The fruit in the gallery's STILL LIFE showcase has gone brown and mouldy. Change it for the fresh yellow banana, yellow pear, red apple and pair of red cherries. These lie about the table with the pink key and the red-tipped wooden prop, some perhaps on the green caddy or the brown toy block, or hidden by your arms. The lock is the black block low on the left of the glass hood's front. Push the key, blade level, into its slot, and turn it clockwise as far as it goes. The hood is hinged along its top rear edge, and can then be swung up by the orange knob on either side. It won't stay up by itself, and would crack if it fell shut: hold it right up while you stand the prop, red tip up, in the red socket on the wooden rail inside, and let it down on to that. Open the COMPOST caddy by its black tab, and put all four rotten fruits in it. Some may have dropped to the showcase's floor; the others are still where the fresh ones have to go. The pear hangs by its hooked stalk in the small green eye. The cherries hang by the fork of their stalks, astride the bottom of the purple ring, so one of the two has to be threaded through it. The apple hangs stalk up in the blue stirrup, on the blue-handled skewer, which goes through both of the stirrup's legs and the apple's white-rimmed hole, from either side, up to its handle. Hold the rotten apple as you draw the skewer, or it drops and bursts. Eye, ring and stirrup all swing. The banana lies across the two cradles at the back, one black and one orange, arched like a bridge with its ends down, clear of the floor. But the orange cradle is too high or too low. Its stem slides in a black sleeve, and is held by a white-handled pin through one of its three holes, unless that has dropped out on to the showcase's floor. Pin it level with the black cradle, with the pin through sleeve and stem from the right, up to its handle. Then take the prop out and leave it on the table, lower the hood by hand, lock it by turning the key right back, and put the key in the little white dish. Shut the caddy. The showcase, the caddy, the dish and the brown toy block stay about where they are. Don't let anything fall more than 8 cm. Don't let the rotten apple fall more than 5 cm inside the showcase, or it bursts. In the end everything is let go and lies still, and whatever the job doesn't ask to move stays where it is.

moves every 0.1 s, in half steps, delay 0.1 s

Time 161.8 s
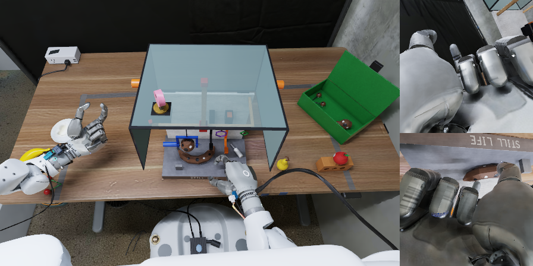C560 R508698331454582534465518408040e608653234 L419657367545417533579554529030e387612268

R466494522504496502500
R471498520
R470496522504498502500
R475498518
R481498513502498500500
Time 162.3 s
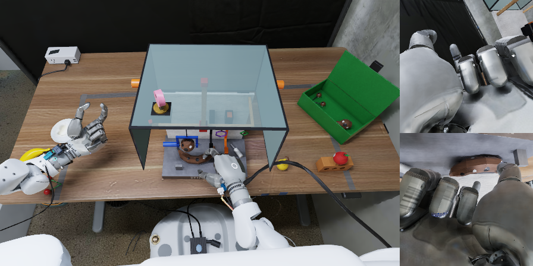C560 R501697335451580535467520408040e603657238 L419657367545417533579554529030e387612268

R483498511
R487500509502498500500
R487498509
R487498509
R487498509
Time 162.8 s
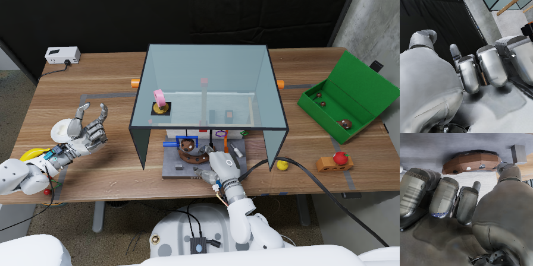C560 R497697338451580535468521408040e600659241 L419657367545417533579554529030e387612268

R494500506
hold
hold
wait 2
R489516507
R483528513
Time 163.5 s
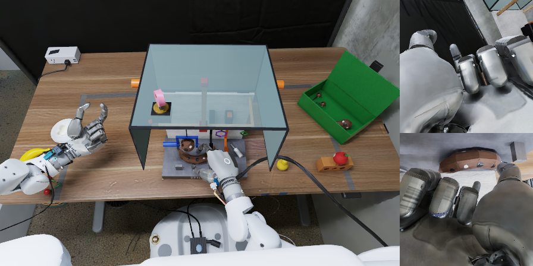C560 R496698339451580535468521408040e599660242 L419657367545417533579554529030e387612268

R483524511
R487518511500500502500
R487516511
R489516511
R491510507
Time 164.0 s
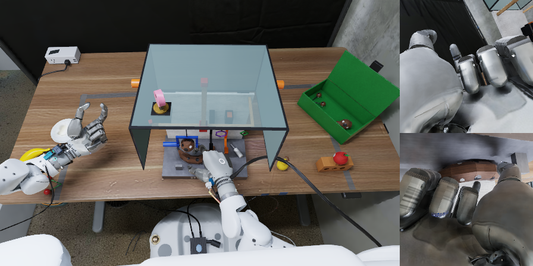C560 R493704342450580535468520408040e594662244 L419657367545417533579554529030e387612268

R492508505
R492508505
R492510505
R492510505
R494508504
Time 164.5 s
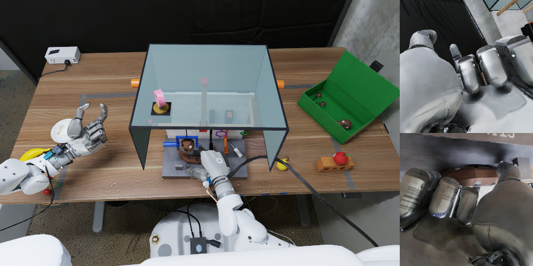C560 R491706343450580535468521408040e592663245 L419657367545417533579554529030e387612268

R496504502
hold
hold
hold
R500502500500500500460
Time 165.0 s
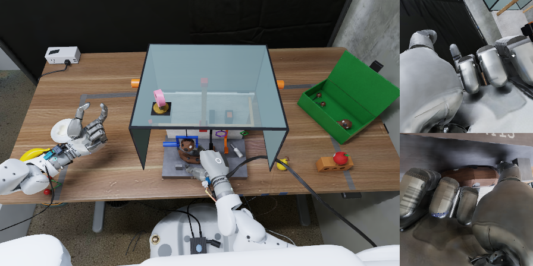C560 R491706343450579535468521408040e592663245 L419657367545417533579554529030e387612268

R500502500500500500460
R500502500500500500476
R500502500500500500476
R500502498500500500476
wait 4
R503484484
R504466470
R509458455
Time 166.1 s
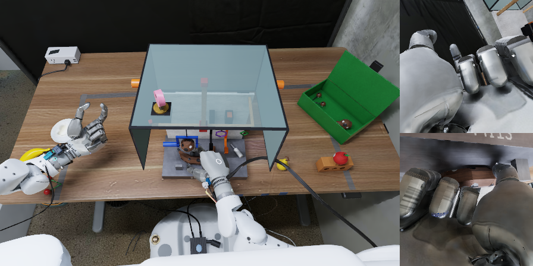C560 R491704341451580535467521408027e593662243 L419657367545417533579554529030e387612268

R518460445
R522470437
R522472437
R522478439
R522482441
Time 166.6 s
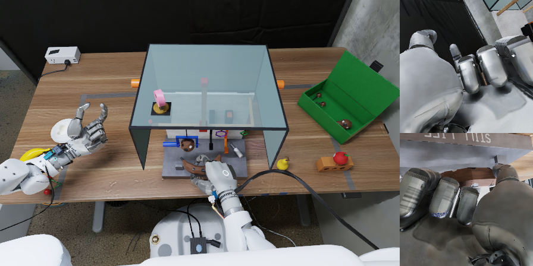C560 R496697327450579535468521408027e602657235 L419657367545417533579554529030e387612268

R541488455492498503490
R560492468484496505490
R559490488490496501490
R558484496490498499490
R566482497484502499490
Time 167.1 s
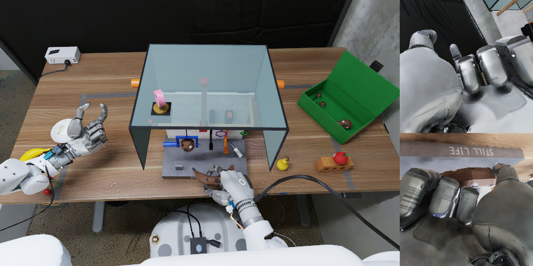C560 R508696319448581525470510405027e614647231 L419657367545417533579554529030e387612268

R574476501484502497490
R546482503492500497490
R548480507492502495490
R558478506484504497490
R571468515486506493490
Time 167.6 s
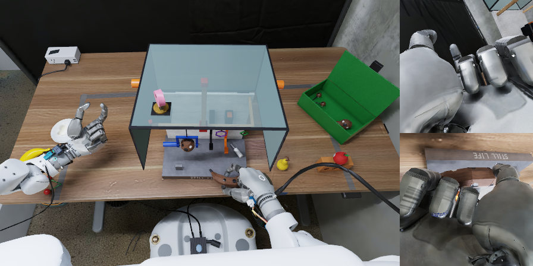C560 R523693319450585514467496406027e624634232 L419657367545417533579554529030e387612268

R545474511494502496490
R543476509492502495490
R558478508486504495490e514458475
R571468519488506493490e513458465
R545478511494506498490
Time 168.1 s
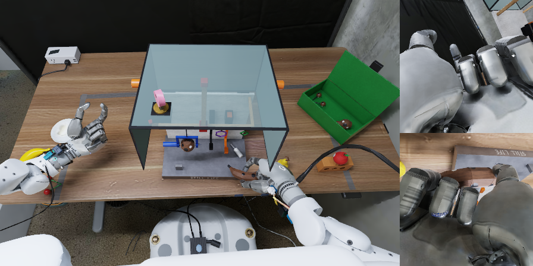C560 R536689321454589507464488407027e630623231 L419657367545417533579554529030e387612268

R545480513494506496490
R555480514490506497490
R570472527490506495490
R549482519494504496490
R546484527496506496490
